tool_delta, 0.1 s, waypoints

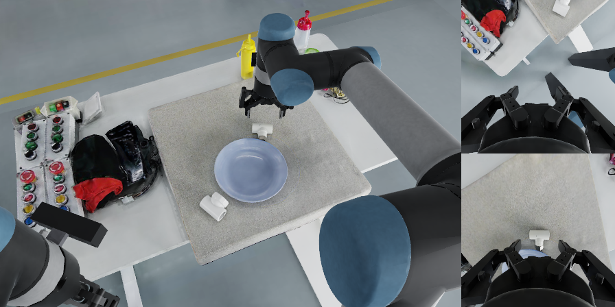R 97 712 577, 0 100 0, 100 0 -3, 85. L -232 543 79, 0 100 -1, 94 0 -34, 85. Camera 845, 0 85 53, 100 0 0

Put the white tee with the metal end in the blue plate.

R499499548500500501500 L500500500
